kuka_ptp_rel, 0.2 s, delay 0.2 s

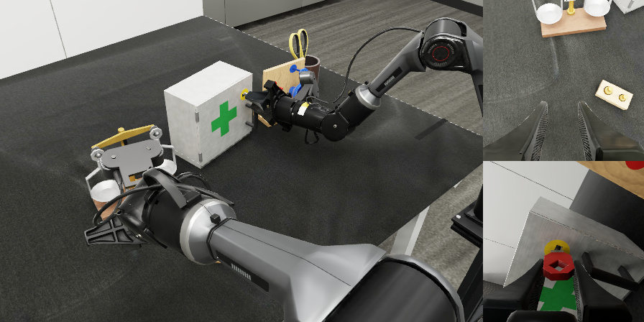R joints 31 120 -59 19 -55 54, 515 -131 136, 97 20 -10, -1 -41 -91, 29. L joints 9 61 -39 -24 36 37, 288 295 199, 61 -19 -77, -29 -96 0, 29. Camera -143 470 685, 59 -50 -64, -65 -76 -1

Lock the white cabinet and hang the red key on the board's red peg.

R: PTP_REL {A1 0.01, A2 0.02, A3 0.04, A4 0.98, A5 -0.02, A6 -8.23}
R: GRIP(17.9)
L: GRIP(30.0)
